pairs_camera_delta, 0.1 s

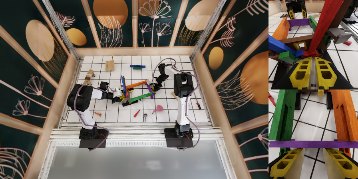R 145 -13 1068, -56 58 59, -32 -81 49, 43. L -87 69 1017, 91 17 38, 5 86 -51, 4. Camera 951, -1 -51 -86

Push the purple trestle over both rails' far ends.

R: position x=+9 y=-6 z=-18 rotation rx=-1.4 ry=+0.1 rz=-0.6 grip=+1 | L: position x=+0 y=+0 z=+0 grip=-1
